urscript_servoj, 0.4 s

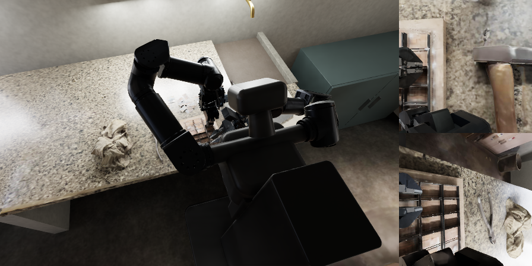R joints -37 -43 59 -149 -59 64 4, 197 62 34, -3 78 -63, 100 2 -2, 19. L joints -116 21 -112 -121 116 68 11, 285 63 43, 0 1 -100, -100 -3 0, 4. Camera -270 266 904, 51 -14 -85, -26 -96 0
servoj([-0.6480, -0.7441, 1.0291, -2.6060, -1.0233, 1.1135, 0.0650]) # right
rq_move(209) # right
servoj([-2.0186, 0.3736, -1.9592, -2.1168, 2.0300, 1.1940, 0.1949]) # left
rq_move(245) # left

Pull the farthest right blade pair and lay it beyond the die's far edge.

servoj([-0.6430, -0.7525, 1.0451, -2.5923, -1.0278, 1.1411, 0.0596]) # right
rq_move(211) # right
servoj([-2.0608, 0.3786, -1.9349, -2.1214, 2.0524, 1.2157, 0.1735]) # left
rq_move(255) # left
